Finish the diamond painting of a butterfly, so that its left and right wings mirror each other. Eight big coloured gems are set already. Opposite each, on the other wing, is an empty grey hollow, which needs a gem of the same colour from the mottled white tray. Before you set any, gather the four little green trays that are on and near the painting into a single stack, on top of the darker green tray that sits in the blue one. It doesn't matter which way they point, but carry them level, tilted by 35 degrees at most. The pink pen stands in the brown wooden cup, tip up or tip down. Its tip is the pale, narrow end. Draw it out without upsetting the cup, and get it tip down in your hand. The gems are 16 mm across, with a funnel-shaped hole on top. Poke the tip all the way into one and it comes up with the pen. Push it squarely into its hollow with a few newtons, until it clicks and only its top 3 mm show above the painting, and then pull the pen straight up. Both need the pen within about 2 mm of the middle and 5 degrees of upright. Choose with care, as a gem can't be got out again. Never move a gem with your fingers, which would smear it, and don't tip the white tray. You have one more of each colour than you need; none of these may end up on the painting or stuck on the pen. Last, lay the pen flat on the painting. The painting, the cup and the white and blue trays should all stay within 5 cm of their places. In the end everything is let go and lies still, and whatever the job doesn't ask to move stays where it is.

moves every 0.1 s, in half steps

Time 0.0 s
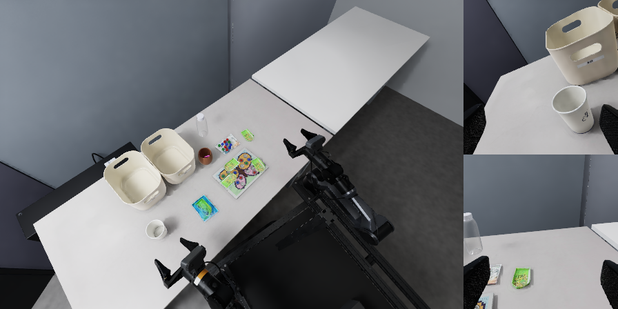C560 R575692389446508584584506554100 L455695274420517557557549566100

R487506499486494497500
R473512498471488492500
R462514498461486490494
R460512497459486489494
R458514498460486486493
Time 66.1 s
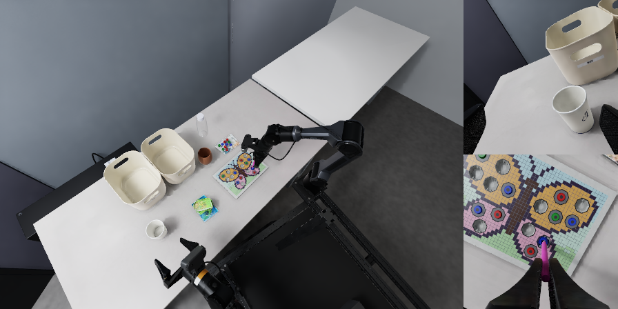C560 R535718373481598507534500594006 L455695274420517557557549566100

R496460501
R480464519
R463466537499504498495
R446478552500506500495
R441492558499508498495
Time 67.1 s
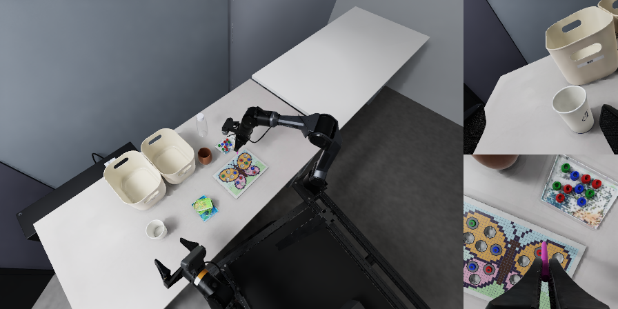C560 R514711389481598508541500591006 L455695274420517557557549566100

R449500555499508498495
R454502551499508498495
R470502538499508496495
R476506531499506496495
R482508529499506496495
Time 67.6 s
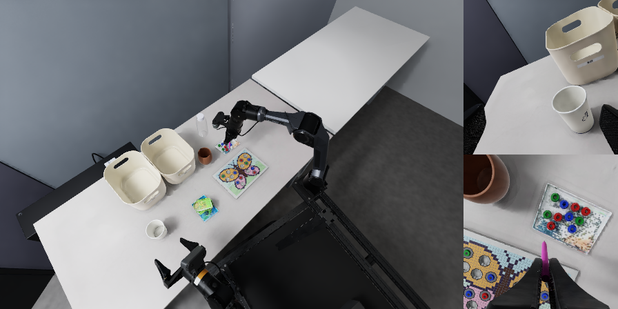C560 R505712397482598509544500590006 L455695274420517557557549566100

R483510528
R486510525
R489508522
R496510517
R501514513
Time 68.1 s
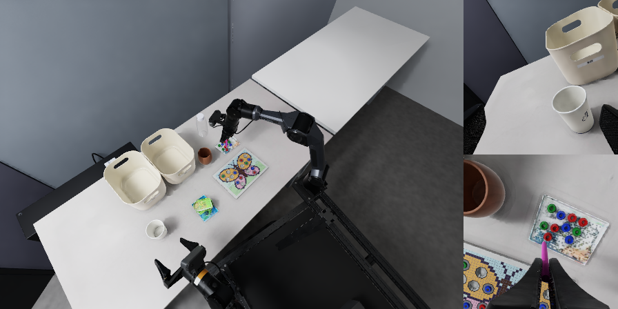C560 R501713400482598508545500590006 L455695274420517557557549566100

R504514509
R504514509
R504514509
R504516509
R504516509
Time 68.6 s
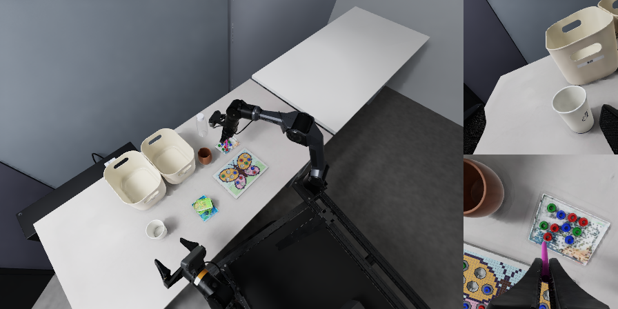C560 R502714400483598508545500589006 L455695274420517557557549566100

R504516509
R504512509
R504512509
R504510509
R504510509
R503508507
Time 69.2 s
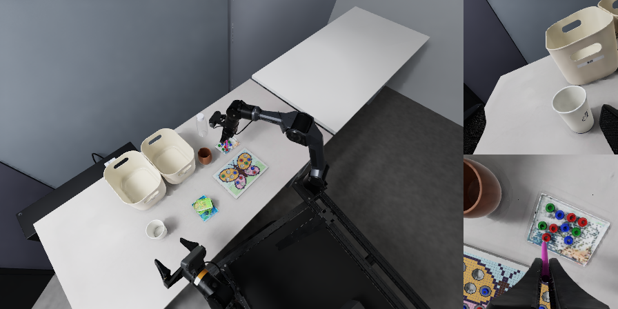C560 R502715400483598508545500589006 L455695274420517557557549566100

R502506506
hold
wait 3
R500504500
R501508502
R501508502
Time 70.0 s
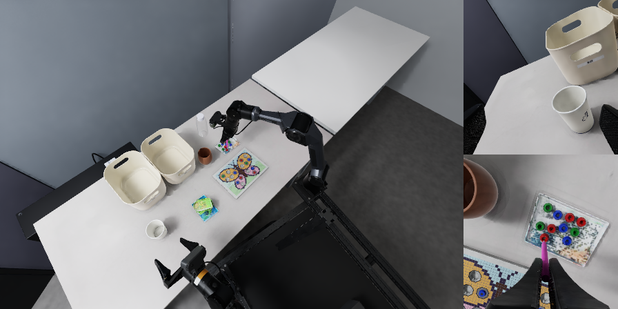C560 R502716401483598509546500589006 L455695274420517557557549566100

R500508500
R500508500
R500508500
R500508500
R500508500
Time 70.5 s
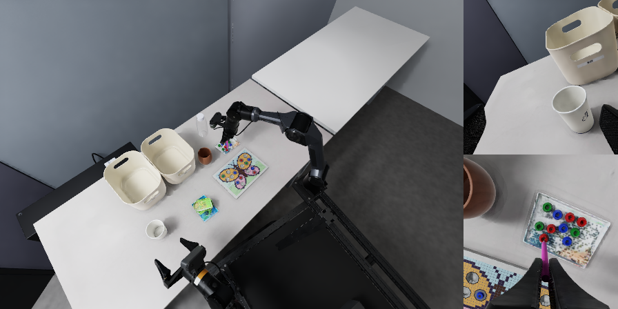C560 R502718401483598509546500589006 L455695274420517557557549566100

R500508500
R500508500
R499512498
R500514500
R501518497
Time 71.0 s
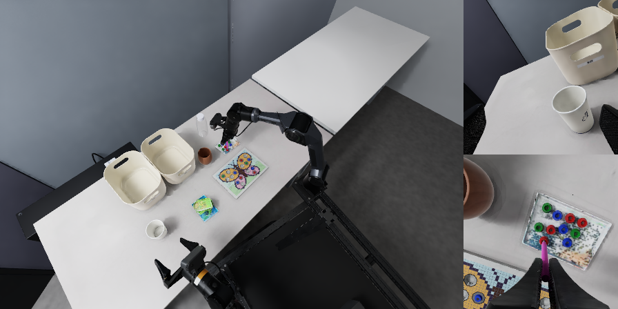C560 R502720401483598509546500589006 L455695274420517557557549566100

R503520497
R503516497
R503516497
R503516497
R503516497
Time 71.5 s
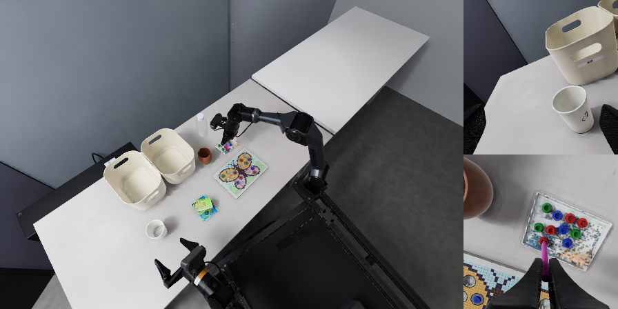C560 R502720401482598509546500589006 L455695274420517557557549566100

R499496498
R496478500
R496462500
R497450499
R515450479500498500495
R535458458500494500495
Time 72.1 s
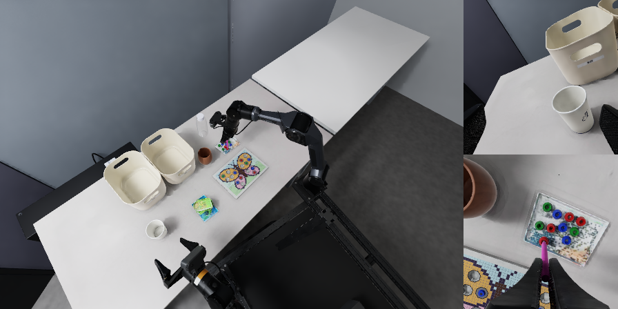C560 R503716400484598508546500589006 L455695274420517557557549566100

R549468439500490500495
R551476428501486502495
R543482431501484504495
R541484432502484506495
R543486429502484506495
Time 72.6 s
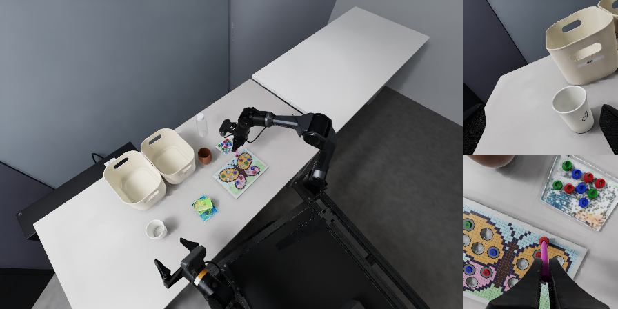C560 R515715388485599507539500592006 L455695274420517557557549566100

R540486432502484506495
R540486432502484506495
R538486435501484504495
R534486441501486504495
R525486455501488504495
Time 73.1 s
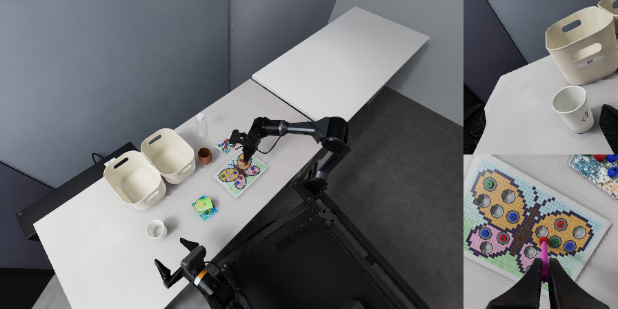C560 R525715375485599506531499595006 L455695274420517557557549566100

R520488464500492506495
R516492470500494506495
R512492471501494504495
R508492473501494504495
R508492477
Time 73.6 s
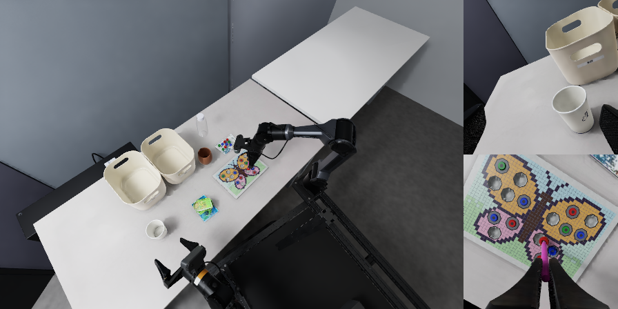C560 R529716370484599505527499596006 L455695274420517557557549566100

R503494486
R499498492
R495498493
R495498493
R496496495
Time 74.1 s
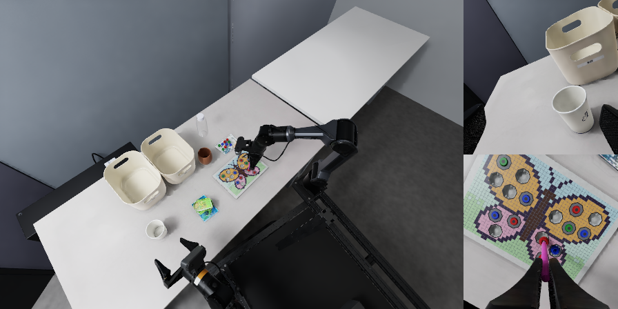C560 R529717369483598505526499596006 L455695274420517557557549566100

R496496495
R496496495
R496496495
R498494494
R498494494
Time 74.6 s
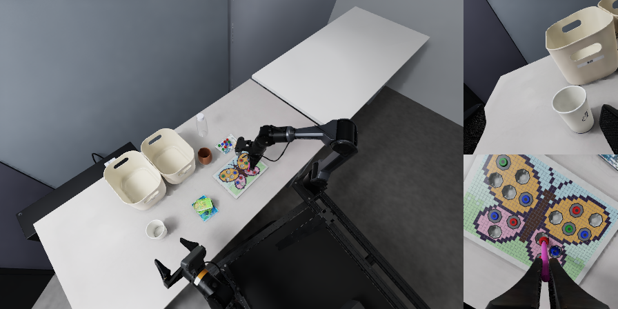C560 R529718369483598506526499596006 L455695274420517557557549566100

R498494494
R496492495
R497492497
R497492497
R497494499
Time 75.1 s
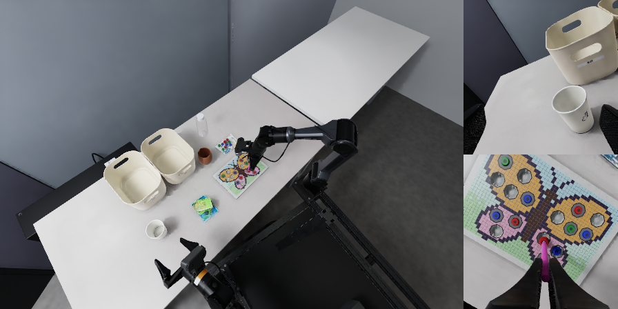C560 R529718369483598506526499597006 L455695274420517557557549566100

R497494499
R498494501
R498496501
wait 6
R502502499
R504504500
R503506501
R503508501
R503510501
R503510501
R503512501
R503514501
R503516501
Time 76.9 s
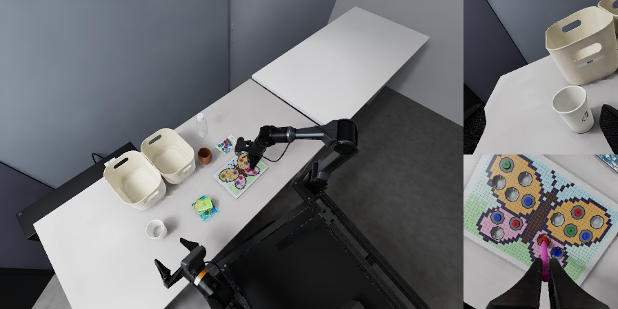C560 R529717369482598506526499597006 L455695274420517557557549566100

R503518501
R504522500
R504526500
R506528500
R508530499
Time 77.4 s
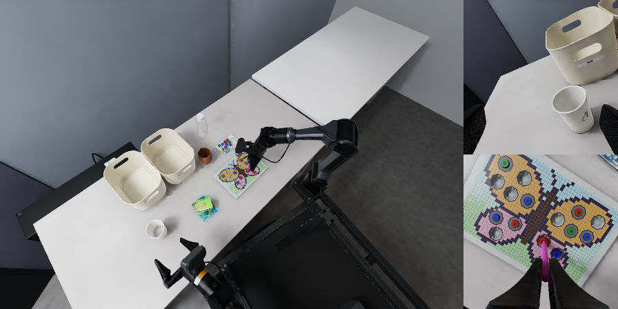C560 R529719369481598506526499597006 L455695274420517557557549566100

R508528499
R508526499
R507522497
R508520499
R502500499
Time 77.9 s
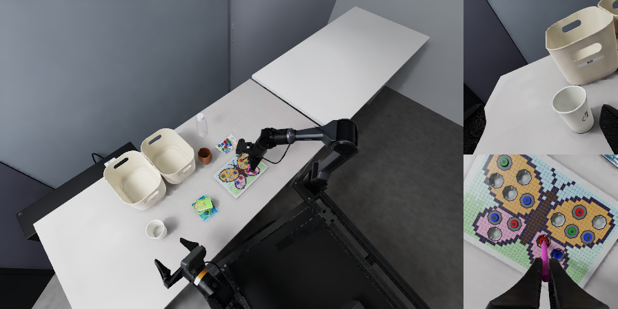C560 R529720369480598506526499597006 L455695274420517557557549566100

R496484501
R498470501
R498462501
R489466526499506498495
R477472550499510498495
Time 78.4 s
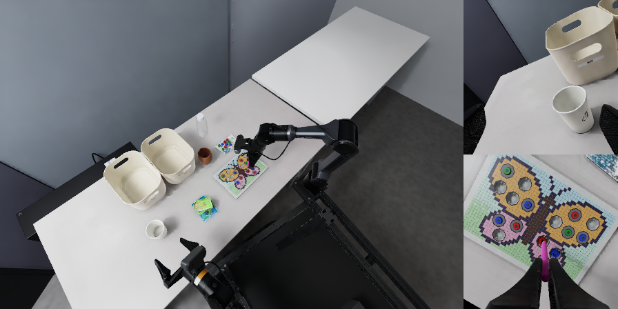C560 R527713370481598506528499596006 L455695274420517557557549566100

R468484571499514498495
R467500578499516496495
R468510575497516497495
R466510576497516497495
R464510577497516497495
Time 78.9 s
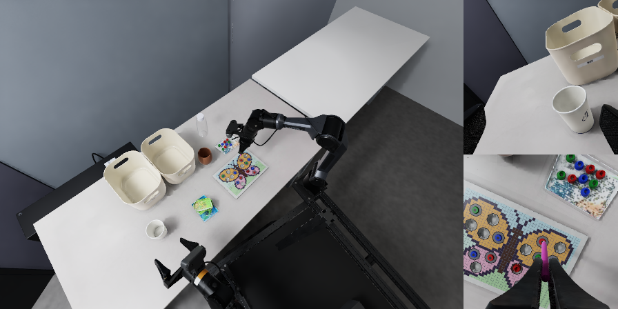C560 R519711387481598509539499592006 L455695274420517557557549566100

R465510574497516497495
R465510574497516497495
R466510572497518497495
R470510566497516497495
R481512549497514497495
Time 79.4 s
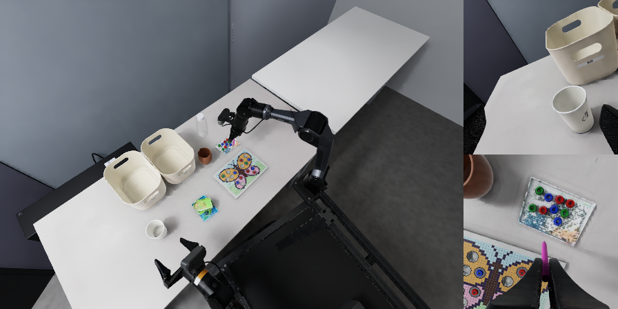C560 R510710401482598511548499588006 L455695274420517557557549566100

R487514542496510495495
R488518535496508495495
R492518533497508497495
R494518528497506497495
R496516523497506497495
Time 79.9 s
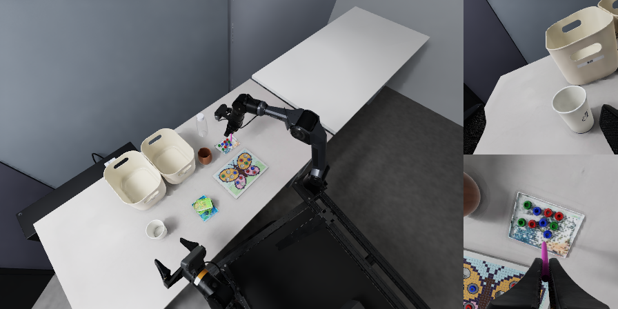C560 R507711407483598511551499586006 L455695274420517557557549566100

R498514516497504497495
R502520510
R503524507
R504524505
R504524505
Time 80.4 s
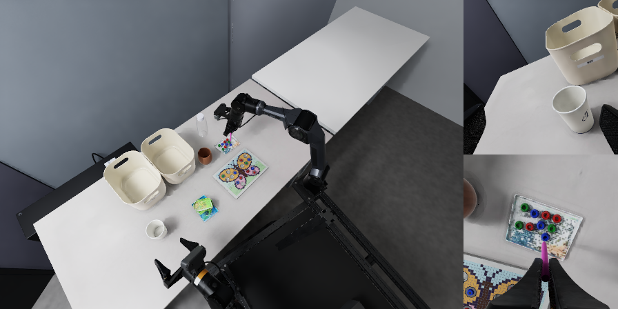C560 R507712408483598511552499586006 L455695274420517557557549566100

R502526506
R502526506
R504526505
R503524503
R503522503
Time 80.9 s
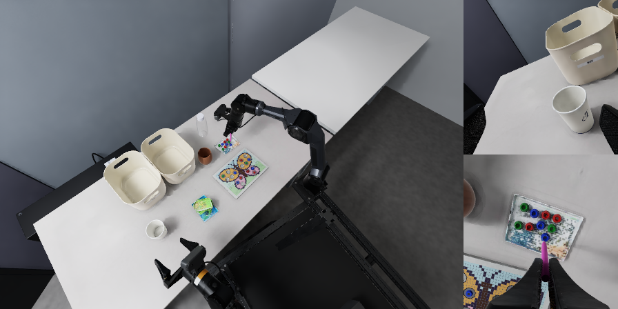C560 R507713408483598511552499586006 L455695274420517557557549566100

R504520505
R504520505
R503520503
R501516504
R501510502
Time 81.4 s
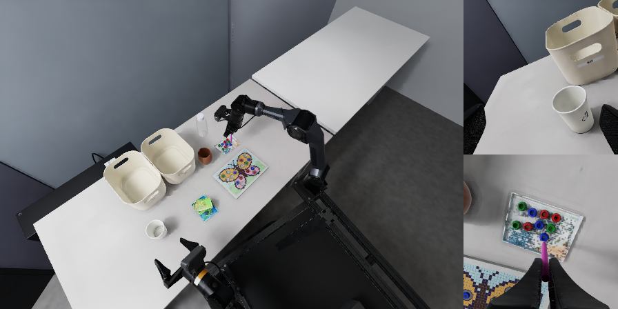C560 R507716409484598510552499585006 L455695274420517557557549566100

R501504502
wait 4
R497504499
R497506497
R497508497
R497508497
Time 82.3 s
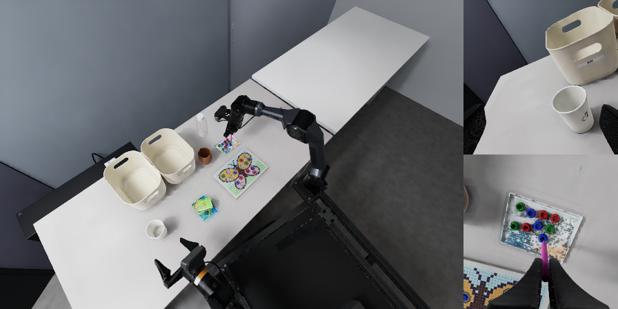C560 R507717409484598510553499585006 L455695274420517557557549566100

R497508497
R499508496
R499508496
R499508496
R497508497
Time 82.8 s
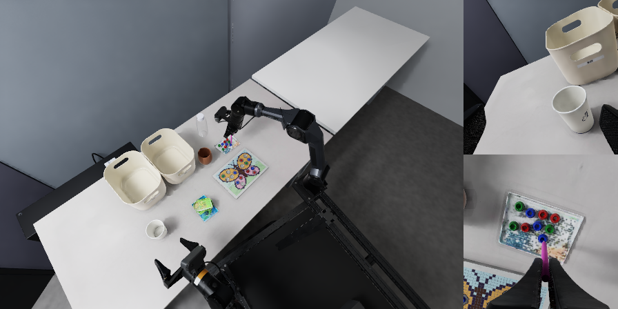C560 R507718409484598510553499585006 L455695274420517557557549566100

R497508497
R497512497
R499518496
R500520494
R501518493
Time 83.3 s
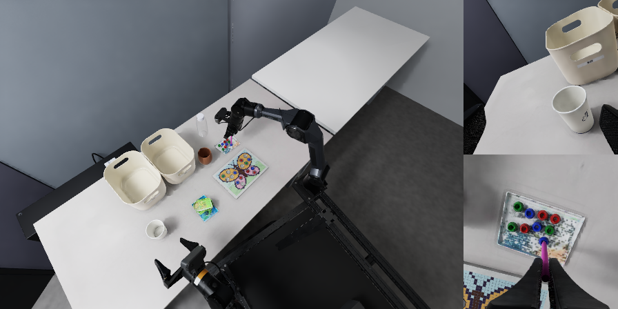C560 R507720409484598511553499585006 L455695274420517557557549566100

R501514493
R500514494
R500514494
R500514494
R497496497
R493476499
R495462498
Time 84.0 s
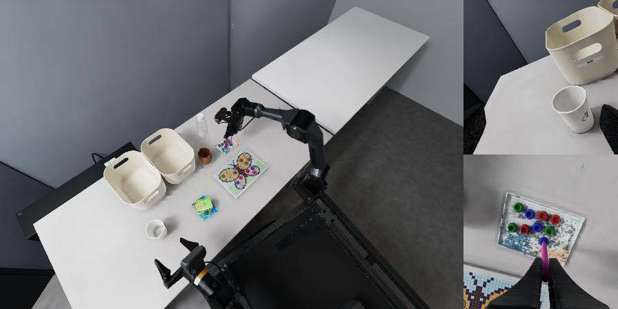C560 R507720410484598511553499585006 L455695274420517557557549566100

R497448497
R511452468500496500495
R524458441500490500495
R520466449500490500495
R521476440503488501495
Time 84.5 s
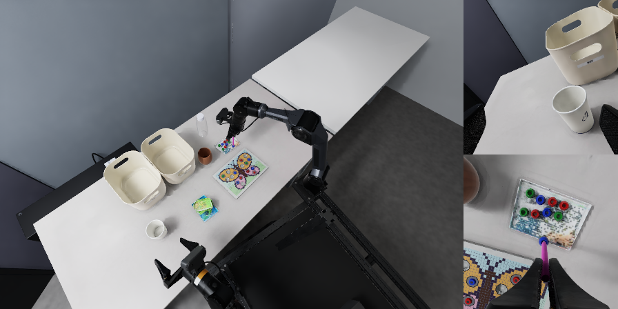C560 R510714403485598509550500587006 L455695274420517557557549566100

R524484432503486503495
R531488421501482504495
R517484446501486504495
R516484444504484505495
R520484438504484505495
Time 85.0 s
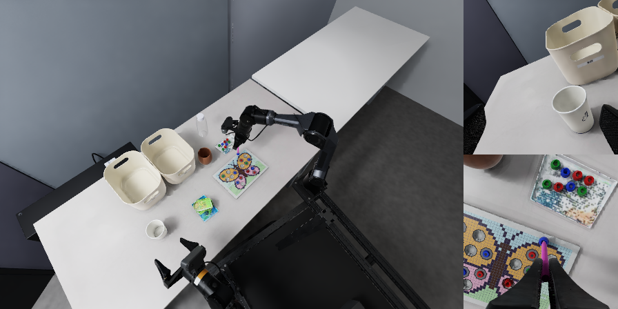C560 R516714390485599508543500590006 L455695274420517557557549566100

R524486432501482504495
R518486443501484504495
R514488455501488504495
R510492461502490506495
R507492465501492504495
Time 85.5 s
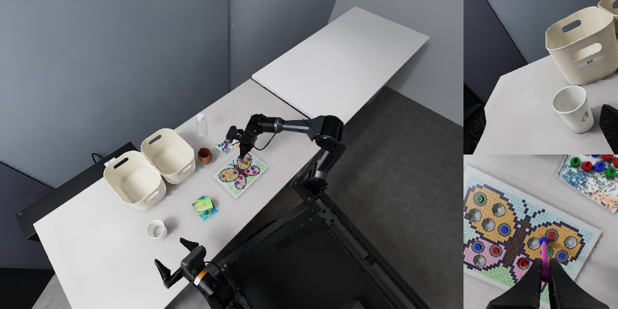C560 R521715380484599506535499594006 L455695274420517557557549566100

R505492470501494504495
R505490474501494504495
R503488481502496506495
R500492489
R497496493
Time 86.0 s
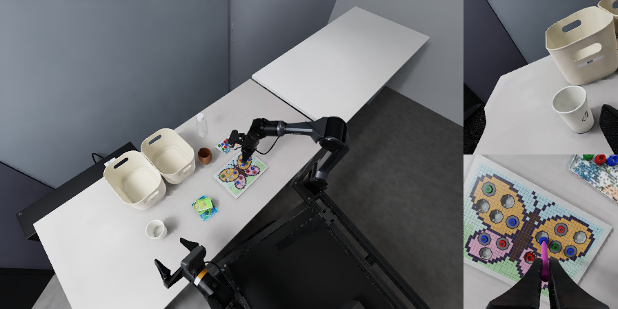C560 R523716376483598506532499595006 L455695274420517557557549566100

R496496495
R496496495
R495496498
R497496497
R497494497
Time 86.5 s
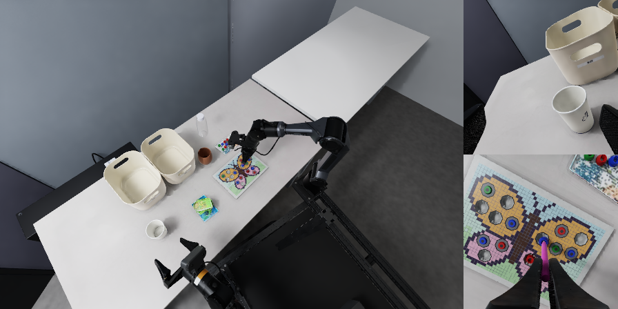C560 R522717376482598507532499595006 L455695274420517557557549566100

R497494497
R497492497
R497492497
R497492497
R497494497
R497494497
R497494499
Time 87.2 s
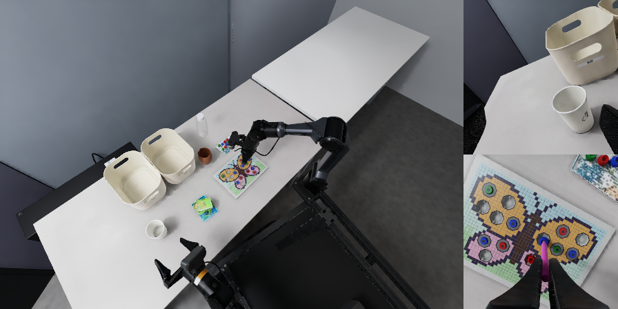C560 R522717376482598507532499595006 L455695274420517557557549566100

R497494499
R498494501
R498496501
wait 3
R498500501
R500504500
R500506500
R500508500
R500510500
R500512500
R500514500
R502516499
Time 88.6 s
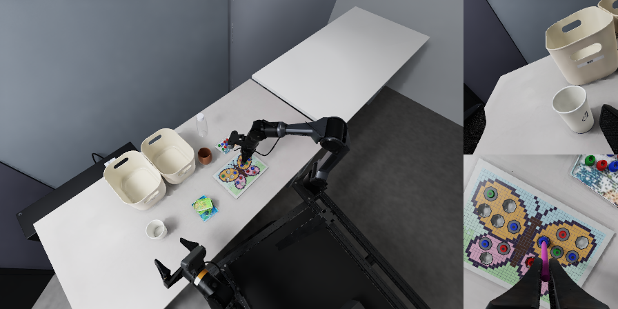C560 R521717376480598507532499595006 L455695274420517557557549566100

R504518499
R506522498
R506526498
R507530497
R511534496
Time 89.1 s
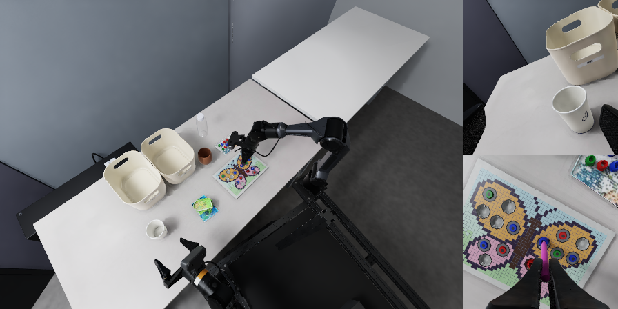C560 R521718376480598508532499595006 L455695274420517557557549566100

R511532496
R509530496
R509528496498500494495
R509528496498500494495
R504512499498500494495
R500494500498500494495
R500480500498500494495
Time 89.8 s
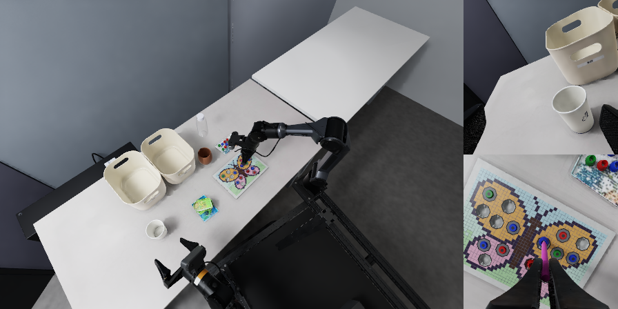C560 R521718376480598507532499595006 L455695274420517557557549566100

R502466499
R486466523499504496495
R469468547499508498495
R475478545499508498495
R473492552499508496495
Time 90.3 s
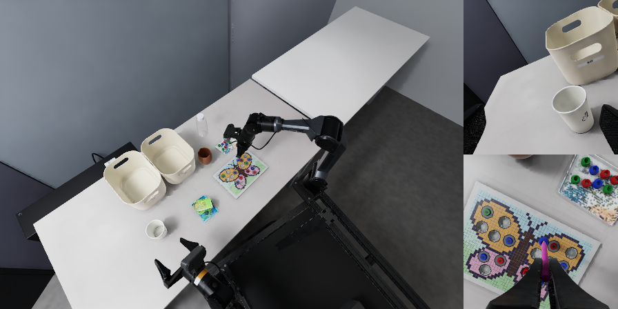C560 R516712382480598508535499594006 L455695274420517557557549566100

R467498558498510494495
R457500569499512496495
R473500550499508496495
R473500550499508496495
R469500556499510496495
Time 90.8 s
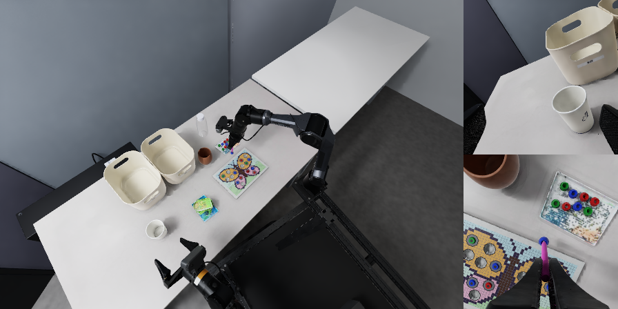C560 R508712392481598509541500591006 L455695274420517557557549566100

R466500561499512496495
R473500552499510496495
R480502542499508496495
R486504536499506496495
R489506532499506496495
